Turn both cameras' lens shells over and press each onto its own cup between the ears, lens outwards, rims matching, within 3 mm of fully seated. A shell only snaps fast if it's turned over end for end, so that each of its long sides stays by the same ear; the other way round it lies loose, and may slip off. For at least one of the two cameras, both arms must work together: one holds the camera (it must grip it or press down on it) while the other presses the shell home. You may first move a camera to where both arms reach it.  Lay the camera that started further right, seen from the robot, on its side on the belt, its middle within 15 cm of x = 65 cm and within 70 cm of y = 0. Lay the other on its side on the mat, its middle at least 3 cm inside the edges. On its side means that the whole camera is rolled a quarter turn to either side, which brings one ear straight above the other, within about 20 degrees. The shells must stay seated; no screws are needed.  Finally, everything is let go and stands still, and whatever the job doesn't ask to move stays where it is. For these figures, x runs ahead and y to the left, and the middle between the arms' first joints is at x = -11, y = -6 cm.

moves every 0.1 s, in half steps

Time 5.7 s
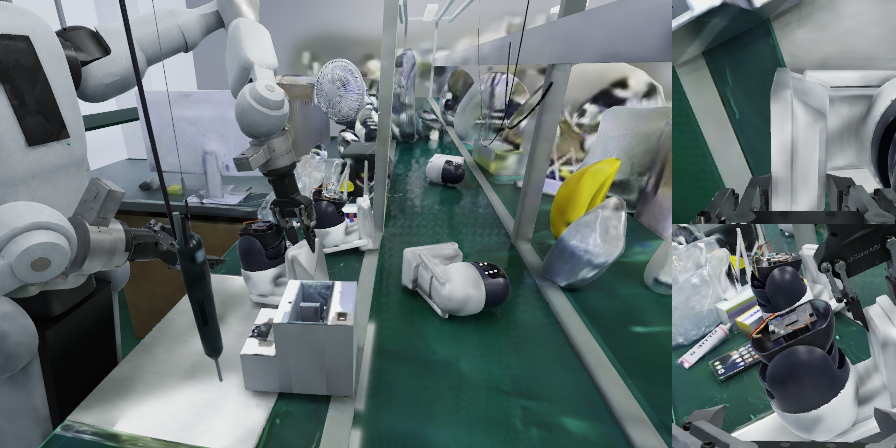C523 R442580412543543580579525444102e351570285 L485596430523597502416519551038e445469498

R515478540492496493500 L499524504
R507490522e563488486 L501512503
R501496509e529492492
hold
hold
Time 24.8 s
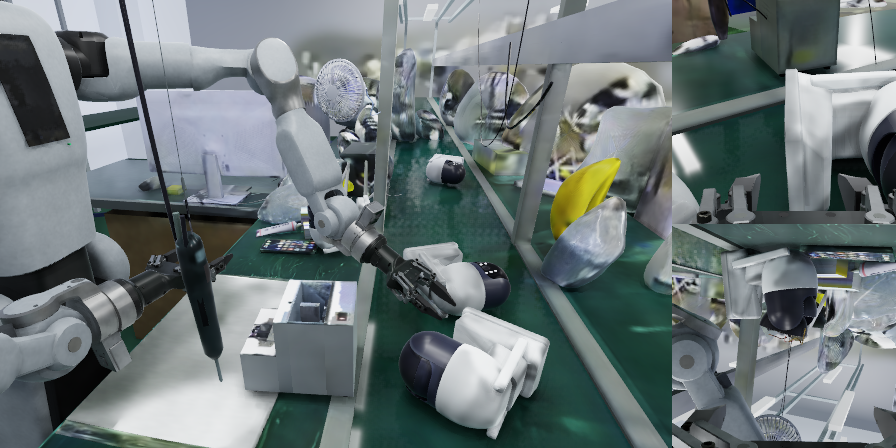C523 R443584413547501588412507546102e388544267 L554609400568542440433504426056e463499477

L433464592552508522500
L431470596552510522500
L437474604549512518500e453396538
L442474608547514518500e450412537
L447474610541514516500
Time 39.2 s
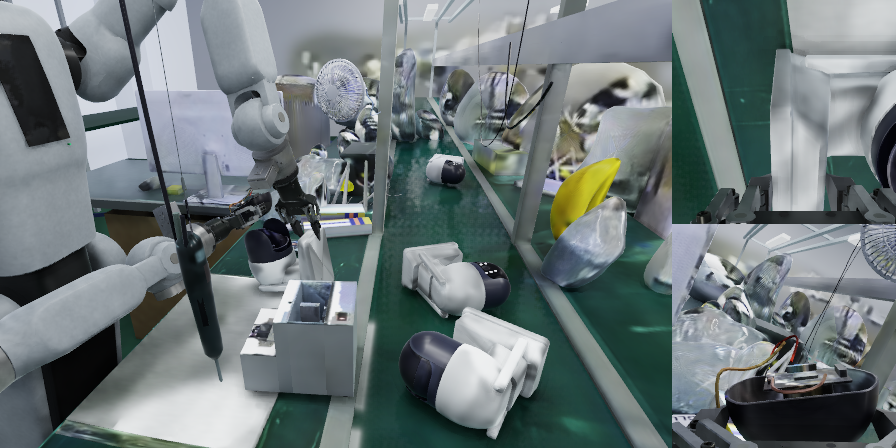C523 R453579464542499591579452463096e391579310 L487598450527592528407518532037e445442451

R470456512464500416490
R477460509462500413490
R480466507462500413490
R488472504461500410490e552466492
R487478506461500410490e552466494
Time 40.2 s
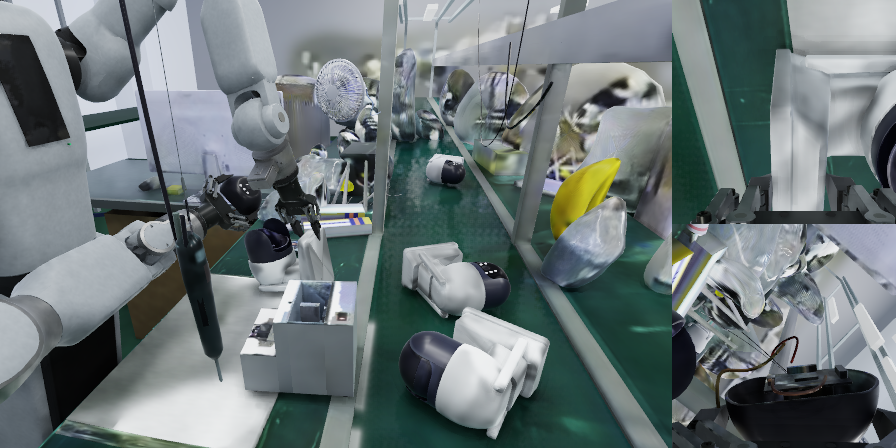C523 R449571465540493591441422520096e416562307 L487598450527592528407518532037e445442451

R534534489474510417490
R542544486481510433490e482522508
R542548486489508451490e457544507
R543546482494510470490
R535534486497510475490
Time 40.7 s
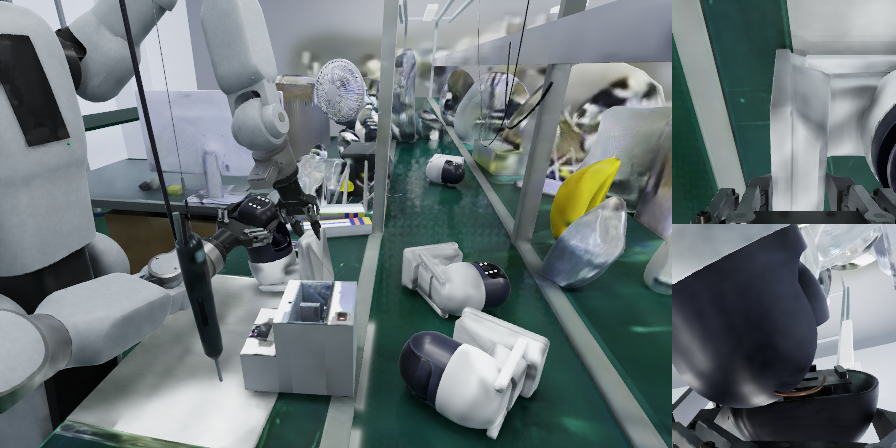C523 R459581461541484590411471535096e413565309 L487598450527592528407518532037e445442451

R517512496499504487490e476522508
R506506500e478520502
R505496498
R503496499
hold
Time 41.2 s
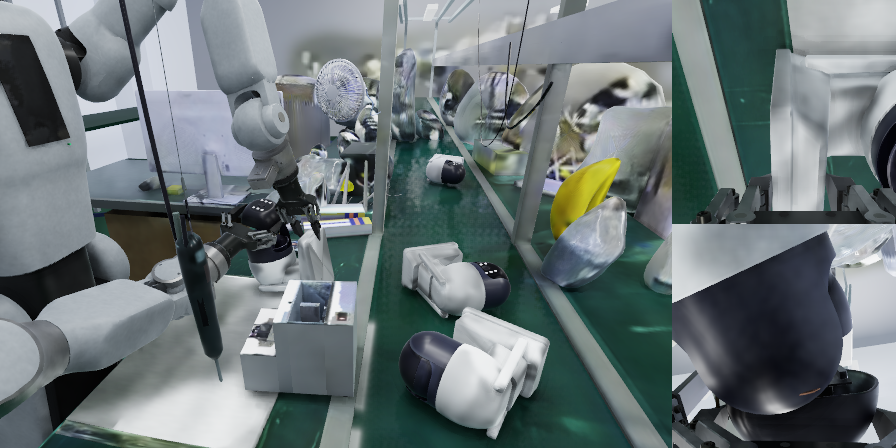C523 R460582461541483589411474536096e411568309 L487598450527592528407518532037e445442451

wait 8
R501504498
R501508498
R500508494e467522498
R499508491e457528494
R502510488498502506490
R502508494493500506490
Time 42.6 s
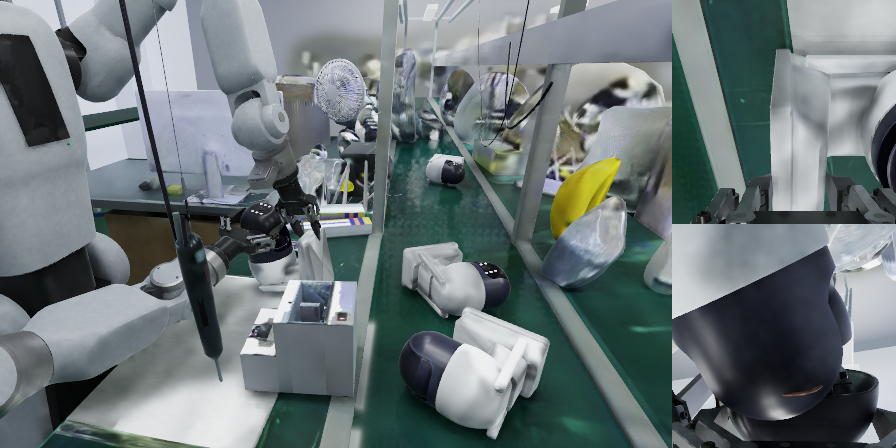C523 R460584460541484590411473536096e405571308 L487598450527592528407518532037e445442451

R505510498487498506490
R506518500482496508490e501494487
R511524500485498507490e498498493
R511522498490498505490 L501500503
R506524500494498504490 L501500503
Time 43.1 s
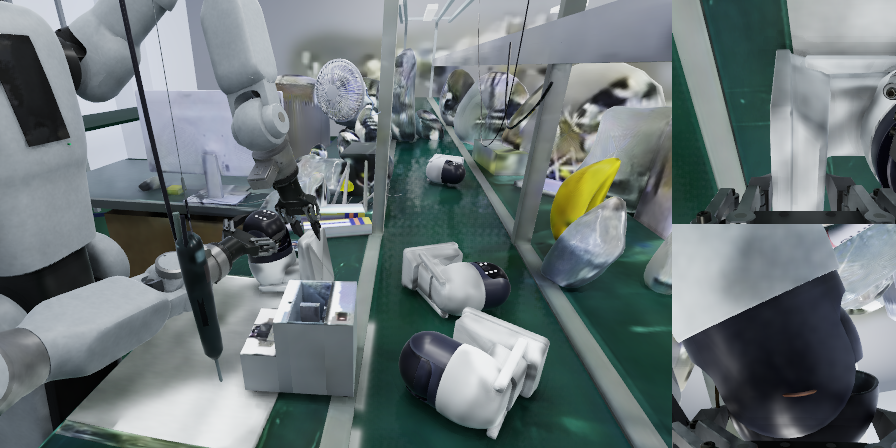C523 R461590460540498592411473538096e406570306 L487598450527592528407518532037e445442451

R509524499495500502490 L501500503
R504524500 L501500503
R501522503 L501500503
R499520502
R497520501
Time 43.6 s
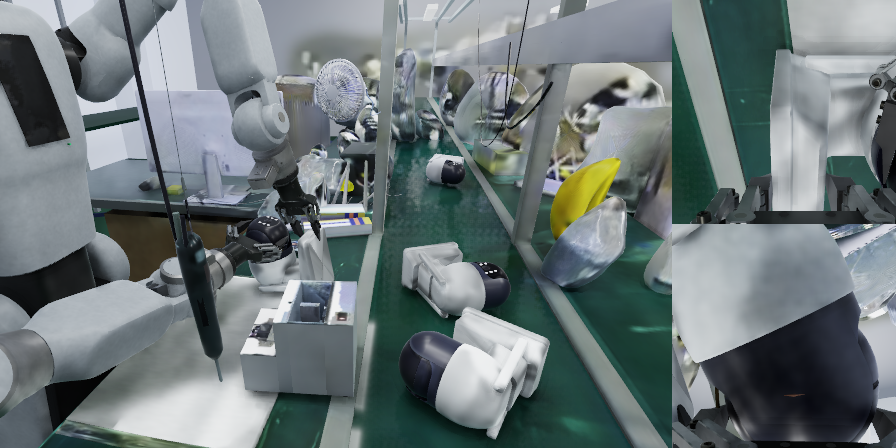C523 R463593459540499592412473538096e406570307 L487598450527592528407518532037e445442451

R497516501
R497514501
R497512501
R497510501
R499510502
R499510502
R498510499
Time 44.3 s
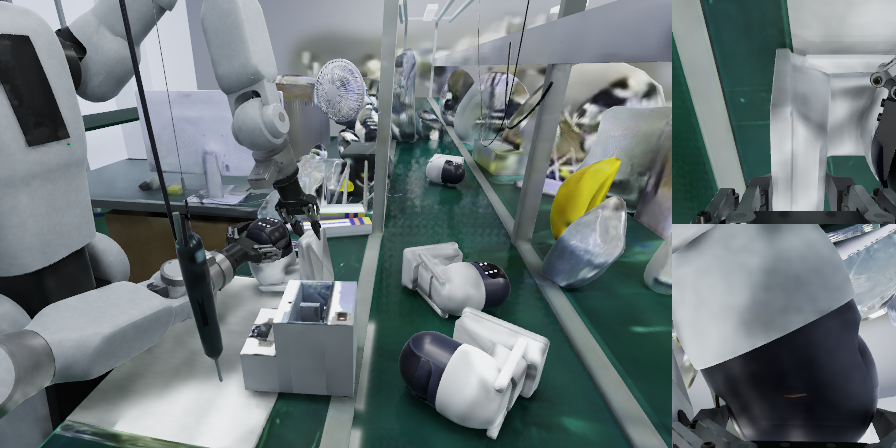C523 R462594460540499592412473538096e406570307 L487598450527592528407518532037e445442451

R498508499
R498508499
R498506499
R498506499
R498506499
R498506499
R498506499
R498506499
R498506499
R498506499
R498506499
R500502500500500500514
R500498500500500500507
R494490481500500500506
R491472462
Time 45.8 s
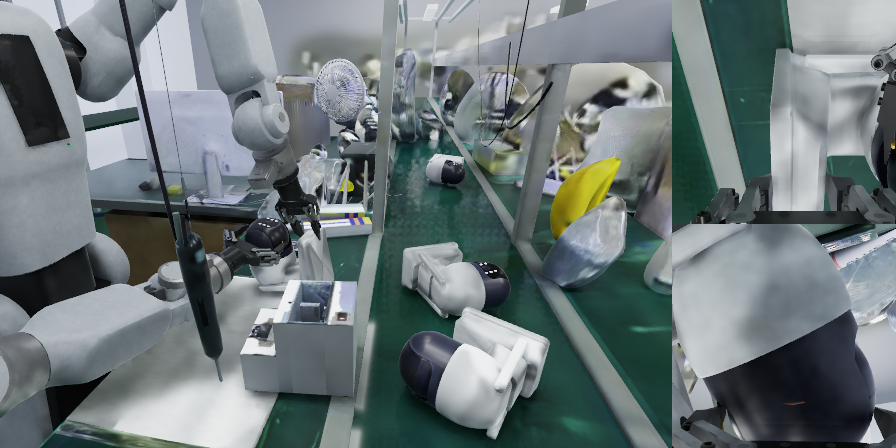C523 R461595457540501592412472538102e404569304 L487598450527592528407518532037e445442451

R478470429
R465474407
R454474390
R449464386e423460398
R445456381e411450398
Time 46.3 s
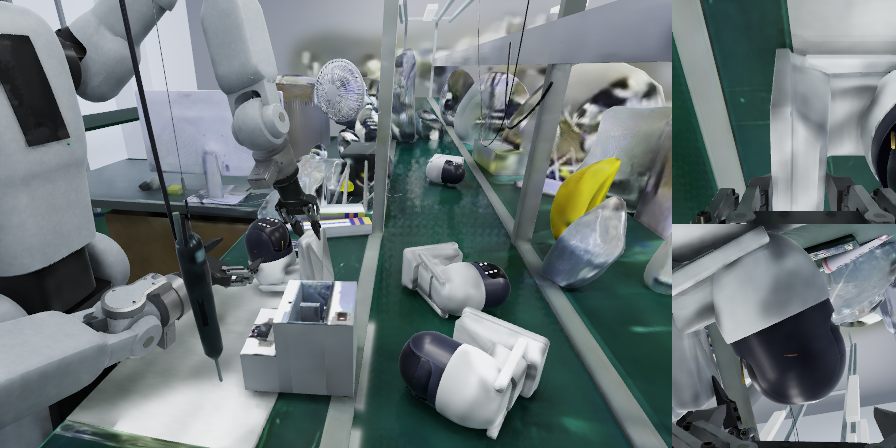C523 R450593432539501592412472538102e392561283 L487598450527592528407518532037e445442451

R449450376
R461452395
R467456417
R483468459
R496478488e479496492
